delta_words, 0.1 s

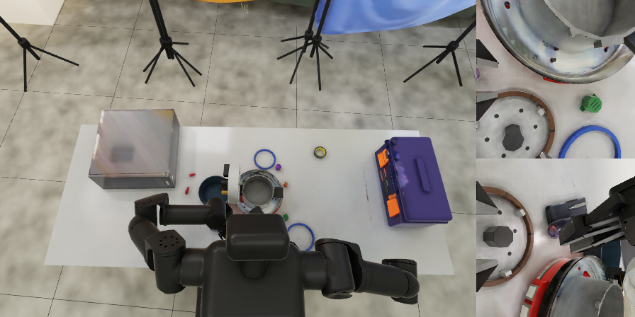R 159 1351 132, -67 57 47, 57 0 82, 49. L 51 1328 213, 38 91 18, 51 -4 -86, 26. Camera 1404, 0 92 38, 100 0 0

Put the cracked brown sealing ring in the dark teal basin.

R right 0 tipaway 0 open 1 L right 15 down 7 near 2 cw 1 tipleft 2
